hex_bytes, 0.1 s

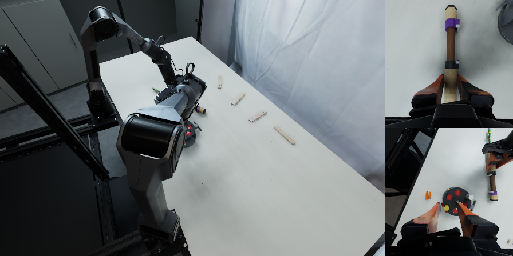R -53 548 453, -27 94 22, 60 -1 80, 35. L -62 667 695, 30 94 -18, -52 1 -85, 26. Camera 688, 1 79 61, 100 -1 0

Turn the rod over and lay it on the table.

7DC7F382B82C7BC750AA0800800800800800800FFF
